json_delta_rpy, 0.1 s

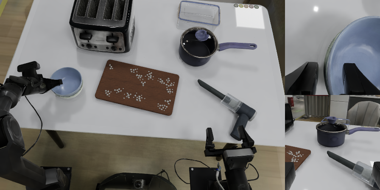R 181 -272 176, 99 10 -13, 10 -99 4, 87. L 373 379 66, 50 -13 -86, 13 -97 22, 25. Camera -4 5 873, 40 0 -92, 4 -100 2

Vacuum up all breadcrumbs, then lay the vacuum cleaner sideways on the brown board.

{"left": {"position": {"x": 0.9, "y": 1.2, "z": 14.1}, "rotation": {"roll": 0.5, "pitch": -0.4, "yaw": 0.2}, "grip": 0.40}}
